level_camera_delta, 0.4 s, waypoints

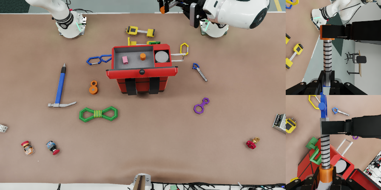R 84 578 610, 13 91 -39, 66 -37 -65, 27. L 156 592 661, -66 38 65, -16 -92 37, 16. Camera 1039, -2 94 33, 100 2 0

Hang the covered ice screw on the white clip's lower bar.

R502500502500499499516 L498499500499500500484
